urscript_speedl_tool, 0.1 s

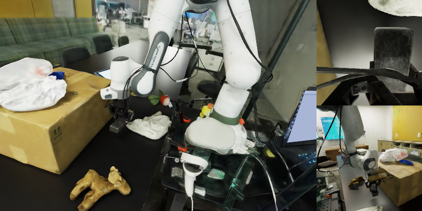R -116 537 651, 1 100 -1, 93 -2 -37, 51. Camera 647, 8 52 85, 99 -16 0

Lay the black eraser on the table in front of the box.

speedl(in_tool([-0.080, 0.013, 0.111, 0.03, -0.02, -0.17]), a=5)
rq_move(224)
